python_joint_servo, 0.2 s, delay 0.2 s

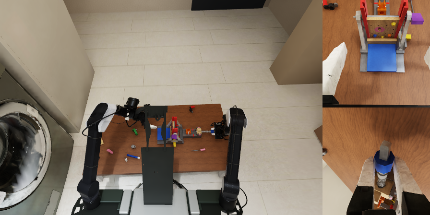R joints -14 116 -51 -26 29 80, 395 -362 327, 40 27 -88, -91 -1 -41, 23. L joints -24 113 -82 5 -44 60, 398 30 495, 0 -89 -46, -100 0 0, 100. Camera -175 -26 1455, 57 1 -82, 0 -100 -2
right.servo_j([-0.242, 2.025, -0.888, -0.445, 0.498, 1.402])
right.gripper.move(0.023)
left.servo_j([-0.411, 1.972, -1.436, 0.096, -0.768, 1.050])
left.gripper.move(0.100)

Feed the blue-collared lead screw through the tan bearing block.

right.servo_j([-0.160, 2.013, -0.850, -0.495, 0.438, 1.454])
right.gripper.move(0.000)
left.gripper.move(0.101)
